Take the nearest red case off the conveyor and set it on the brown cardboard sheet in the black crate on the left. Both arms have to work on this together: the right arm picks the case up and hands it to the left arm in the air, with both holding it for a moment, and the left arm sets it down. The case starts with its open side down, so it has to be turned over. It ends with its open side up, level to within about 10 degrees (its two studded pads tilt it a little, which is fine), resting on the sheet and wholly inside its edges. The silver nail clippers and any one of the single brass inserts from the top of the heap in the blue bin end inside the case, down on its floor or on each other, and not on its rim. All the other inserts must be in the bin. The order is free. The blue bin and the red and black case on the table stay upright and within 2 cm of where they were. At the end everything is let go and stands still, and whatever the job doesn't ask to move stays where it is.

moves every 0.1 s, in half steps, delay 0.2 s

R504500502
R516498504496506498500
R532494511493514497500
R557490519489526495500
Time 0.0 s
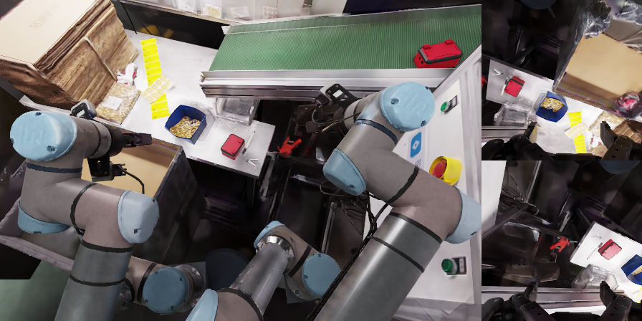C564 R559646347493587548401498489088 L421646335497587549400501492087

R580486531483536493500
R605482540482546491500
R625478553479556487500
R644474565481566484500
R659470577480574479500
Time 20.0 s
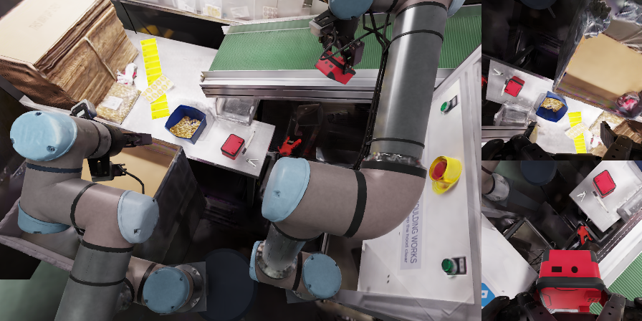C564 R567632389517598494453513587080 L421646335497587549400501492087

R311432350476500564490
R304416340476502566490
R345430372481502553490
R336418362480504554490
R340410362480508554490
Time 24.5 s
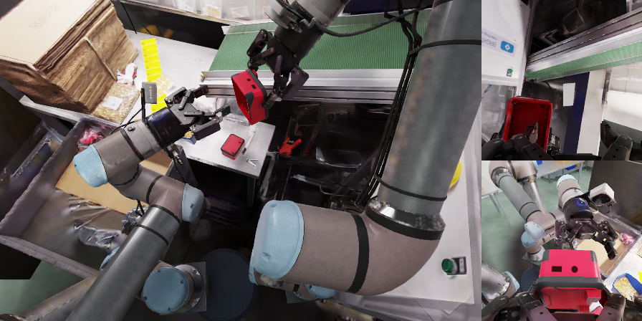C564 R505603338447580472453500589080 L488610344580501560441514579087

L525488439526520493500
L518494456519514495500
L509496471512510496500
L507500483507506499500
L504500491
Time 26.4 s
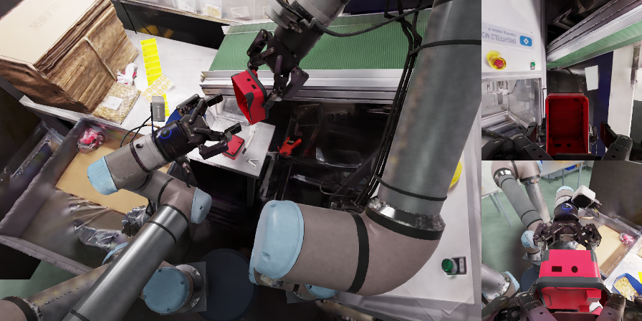C564 R505603338447580472454500589080 L496607333588486546453500588087

L525494512
L525494512
L522494509
L520494508
L519494508
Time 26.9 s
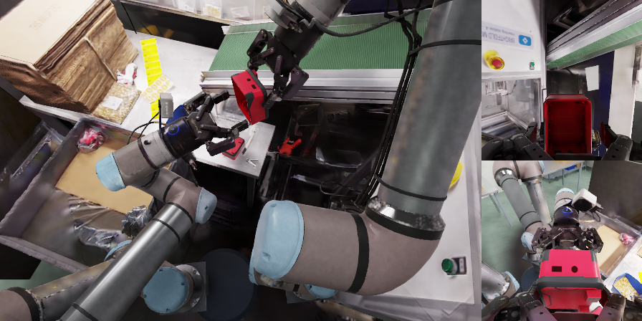C564 R505603338447580472454500589080 L500607335588486546453500588087

L516494509
L516494509
L514494508
L515494506
L511494505
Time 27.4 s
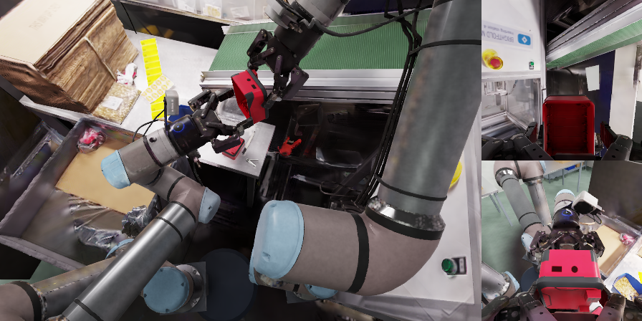C564 R505603338447580472454500589080 L502607336588486546453500588087

L511496505
L509496504
L509496504
L509496504
L509494504
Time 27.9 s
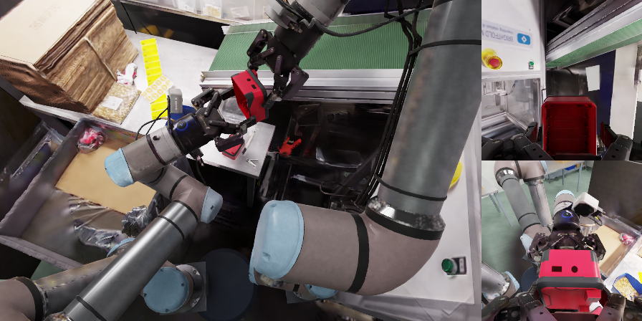C564 R505603338447580472454500589080 L504606337588486546453500588087

L509494504
L507494503
L507496503
L507496505
L509496506
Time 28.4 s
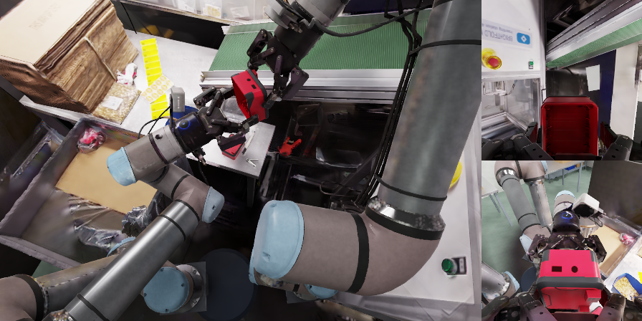C564 R505603338447580472454500589080 L505606338588486546453500588087

L509496504
L507494503
L506494502501500498460
L504496502501500498460
L502496501501500498460
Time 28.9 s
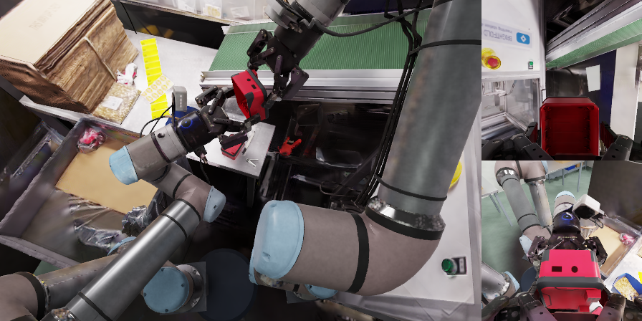C564 R505603338447580472454500589080 L506606338588487546453500588087

L502496501
L500496500500500500460
L500496500500500500460
L500496500500500500460
hold
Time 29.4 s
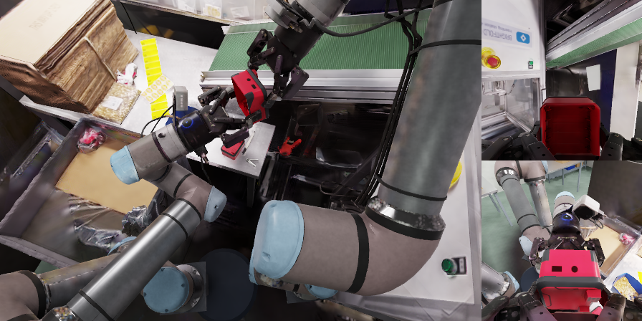C564 R505603338447580472454500589080 L506606339588486546453500588075

hold
hold
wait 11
R501502498500498500514
R501502498500498500508
R501502498500498500508
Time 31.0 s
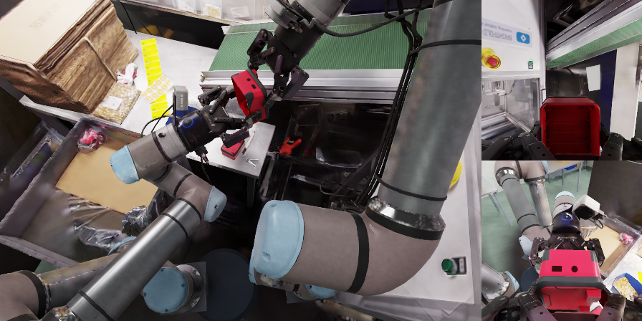C564 R505603338447580472454500589080 L506606339588486546453501589075

R501502498500498500508
R501502498500500500508
R498500499
hold
hold
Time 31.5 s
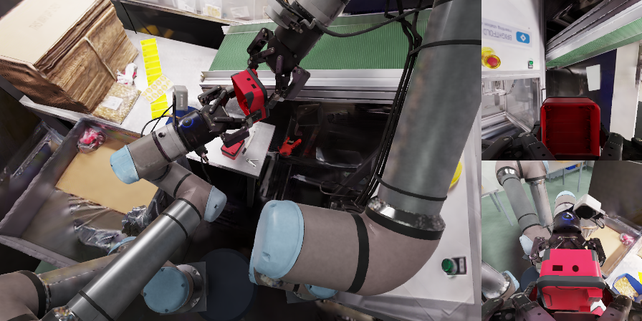C564 R505603338447580472453500588088 L506606339588486546453501588075

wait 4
R534476516497500501500
R568450530497500503500
R603426527491500516500
R627410517484500528500
R603428507485500526500
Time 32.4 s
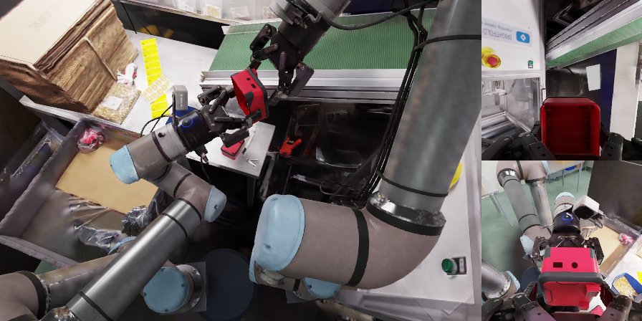C564 R508601339446580472453500589088 L506606339588486546453500588075

R574450500489500521500
R544474498495500513500
R524488499497500507500
R513496501
R508498501
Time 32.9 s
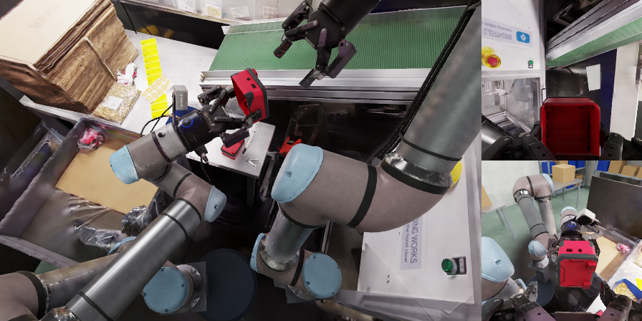C564 R521591341438572468454500589088 L506606339588486546453500589075

R504500502
hold
hold
hold
hold
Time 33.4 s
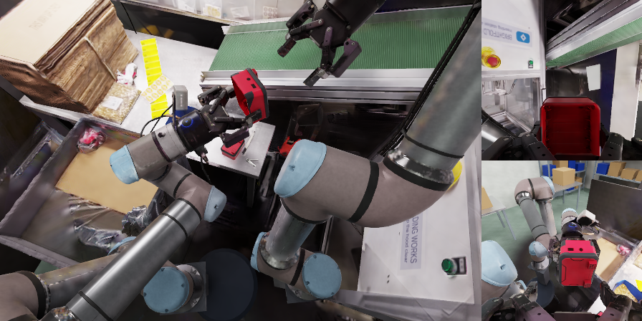C564 R523590341437570467454500589088 L506606339588486546453500589075

hold
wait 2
L495510511499496502490
L482534544494488509490
L460574594485474520490
L424628650474458533490
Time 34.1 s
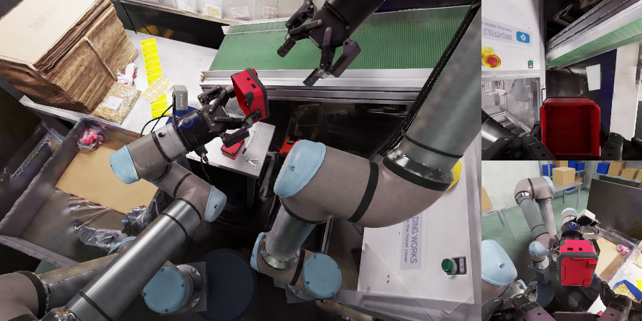C564 R522591341437571467453500589088 L506606339588486546453500589075

L376688698462442547490
L387662666469450539490
L340708681460442551490
L372660629470456537490
L314714640456448549490
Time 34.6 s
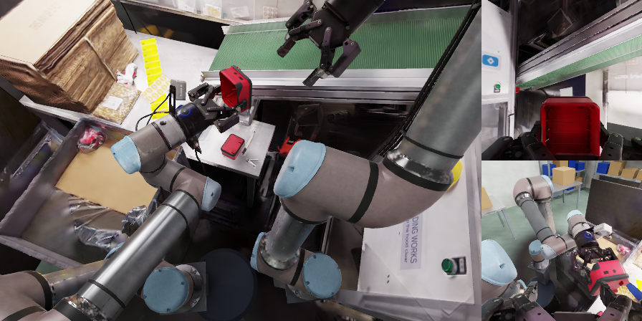C564 R522591341437571467453500589088 L495624360576507564436502576075

L352668600465460538490
L284730602451450551490
L327680570460462540490
L256740559445452551490
L307688534456464540490
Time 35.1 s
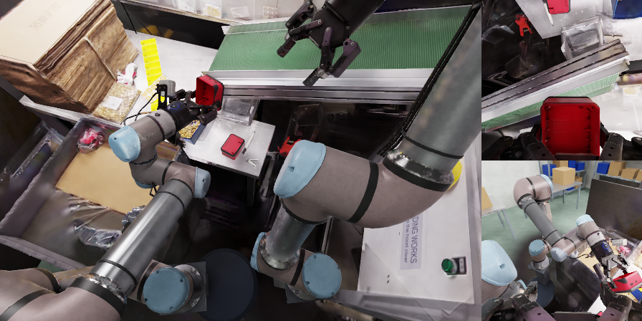C564 R522591341437571467453500589088 L471652380554536576419498558075

L354642520466474530490
L298688493452468539490
L340648489462476530490
L265712452440466542490
L313670454450474532490
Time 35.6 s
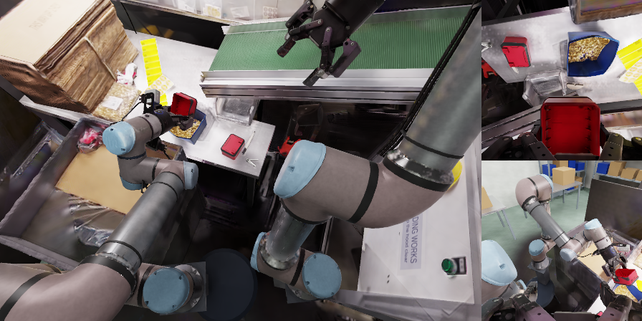C564 R522591341437571467453500589088 L443680385530561573410492543075

L261712407432470539490
L317662419447478528490
L281690370433476533490
L336642393449482525490
L314660351436482524490
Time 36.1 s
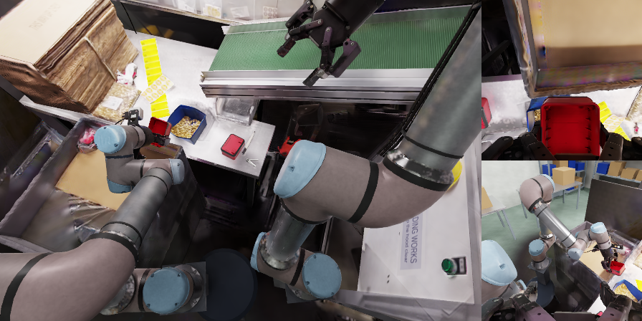C564 R522591341437571467453500589088 L414705379508582557407486533075

L363620380452486517490
L351630347442486515490
L357624332440488515490
L367616327439488512490
L396592352449492508490
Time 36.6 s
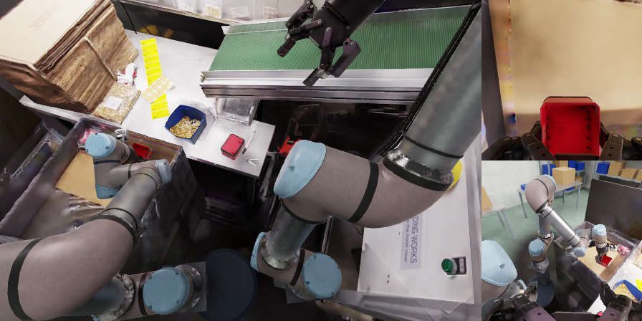C564 R522591341437571467453500589088 L386729359492595529406483529075

L431562394465494505490
L462536435480498502490
L479518466488498502490
L490510481
L496506490
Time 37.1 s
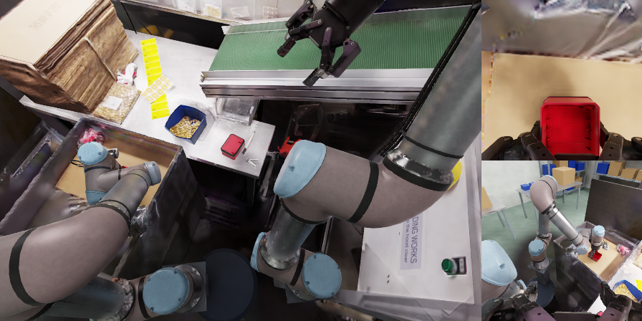C564 R522591341437571467453500589088 L372741340487599506405486528075

L498504495
hold
hold
hold
hold
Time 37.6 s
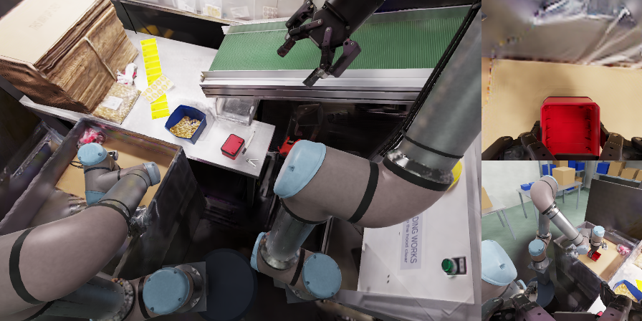C564 R522591341437571467453500589088 L371743338486599504405486528075

hold
L500500500
L500502500
L500504500
L500506500
L500508500
L500508500
L501510498
L501510498
L501510498
L501510498
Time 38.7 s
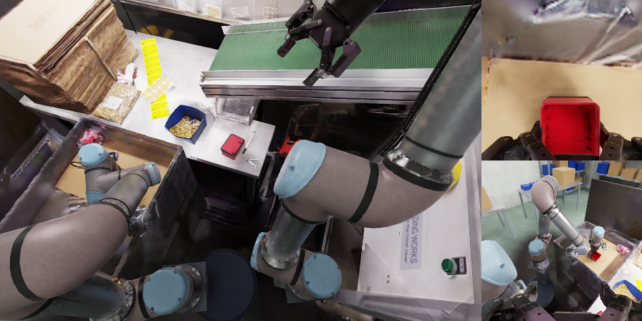C564 R522591341437571467454500589088 L371744338486599504405486528075

L501510498
L501510498
L501508498
L500506500
L500508500
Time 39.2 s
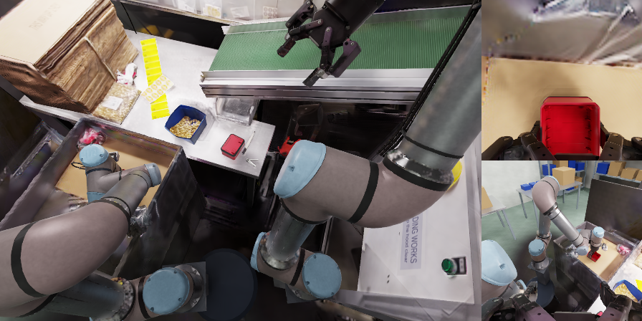C564 R522591341437571467454500589088 L371745338486599504405486528075

L500508500
L501508498
L503508499
L503508499
L503508499
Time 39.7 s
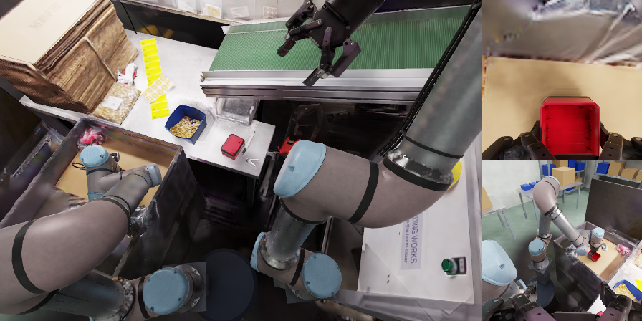C564 R522591341437571467454500589088 L371746338486599504405486528075

L502506501
L500506500
L500508500
L500508500
L501508498
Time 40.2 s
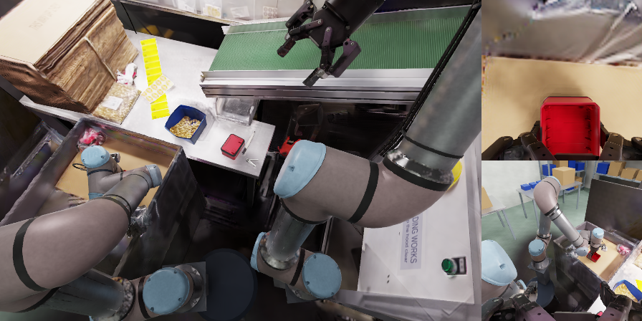C564 R522591341437571467454500589088 L371747338486599504405486528075

L500500500
hold
L501498498
L501496498
L501494498
L500492500
L499490502
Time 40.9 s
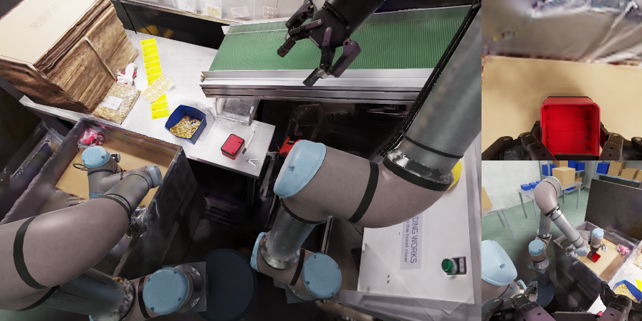C564 R522591341437571467454500589088 L371747338486599504405486528075

L500492504
L500492504
L501494503
L501496503502500501514
L499496502502500501513
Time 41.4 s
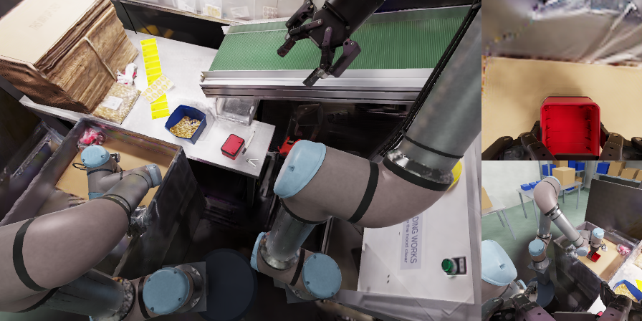C564 R522591341437571467454500589088 L371747338486599503405486528075

L499496502502500501513
L500498500500500500513
L500500500500500500512
hold
hold
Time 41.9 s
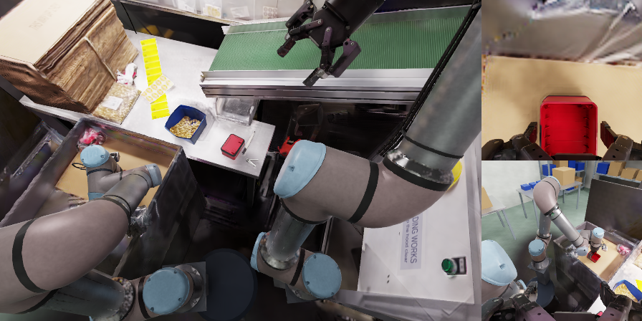C564 R522591341437571467454500589088 L371746338486599504405486528088

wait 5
L503484499
L505464498
L511432500
L514402503
L528392522502500501460
L538390539502500501460
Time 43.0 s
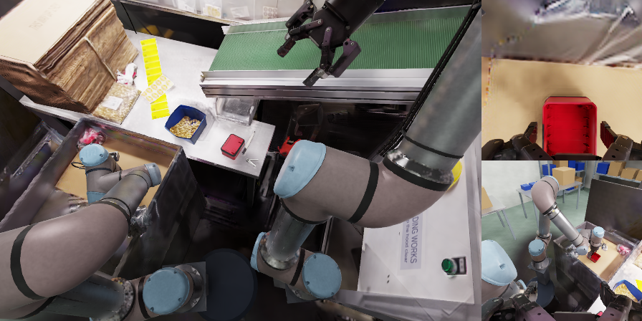C564 R522591341437571467454500589088 L372743338486599503405486528087

L541404549502500501460
L542418551
L531442541500500500460
L521462528500500500460
L512478518500500500467
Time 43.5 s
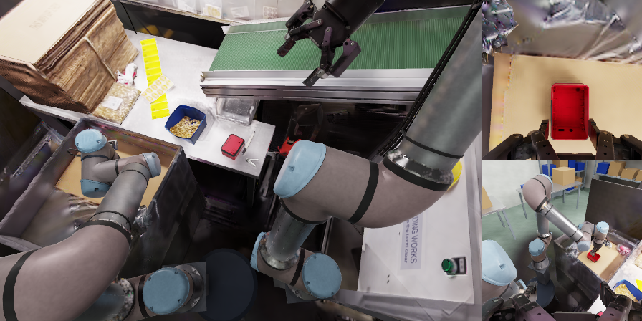C564 R522591341437571467454500589088 L376730342486599503405486528058

L506486511502500501466
L501492507502500501477
L500494504502500501491
L498494504
L499496502
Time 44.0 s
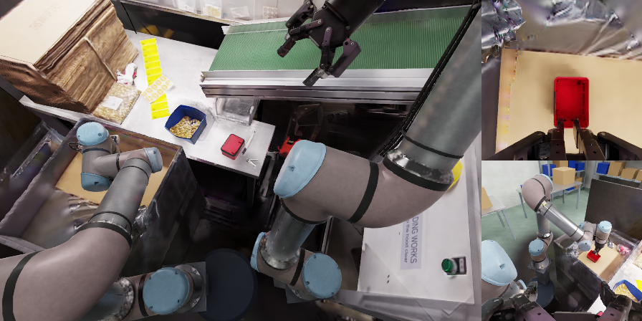C564 R522591341437571467454500589088 L379726345486599503405486528015

hold
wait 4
L506500513500502500500
L519494549499508497500
L544486604498516495500
L577478667495526491500
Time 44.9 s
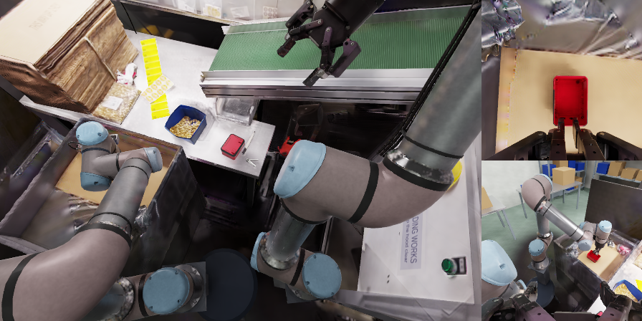C564 R522591341437571467454500589088 L379725346486599504405485528014

L613474721494536489500
L600480685495530491500
L629482710494536489500
L658486722494540489500
L633490677495532491500
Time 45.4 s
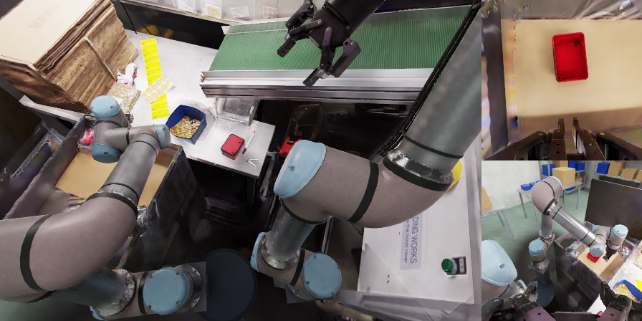C564 R522591341437571467453500589088 L390722369490599504409490540014

L660496690493536491500
L678500684493536491500
L644504645495530491500
L653506638495530491500
L643510616495526491500
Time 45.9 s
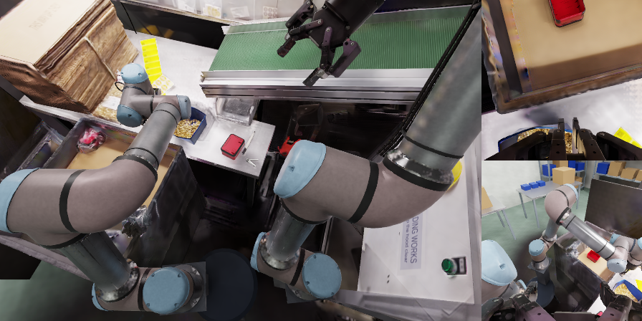C564 R522591341437571467453500589088 L412720399496600502417495556014

L621510595496522494500
L588508564495516496500
L556506538497510497500
L531506519498506499500
L516504509
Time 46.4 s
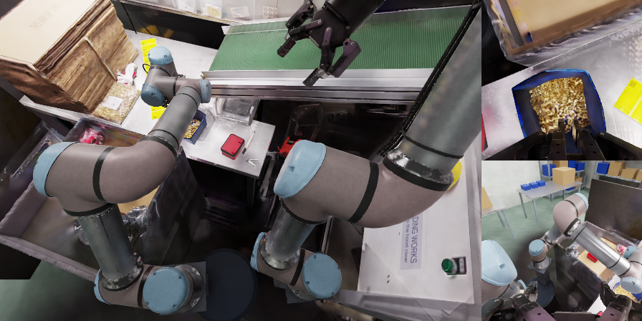C564 R522591341437571467453500589088 L431720415499600501425499566014

L507504503
L504504502
hold
hold
hold
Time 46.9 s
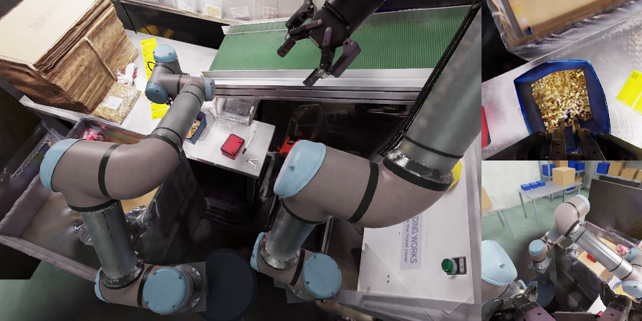C564 R522591341437571467453500589088 L434721417500600500426500568014

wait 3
L499548502500496500500
L501636498500488500500
L501680492500484500500
L501660492500486500500
L501614492500490500500
L501566492
